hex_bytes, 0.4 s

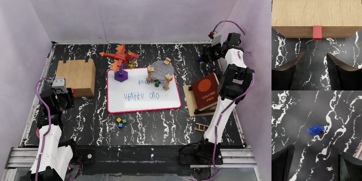R 437 844 745, -36 64 68, 88 -1 48, 67. L -336 808 435, -5 50 86, 100 0 6, 41. Camera 930, 1 86 51, 100 -1 0

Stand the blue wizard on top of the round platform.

7DB82D82E7E27EE80641B800800800800800800894
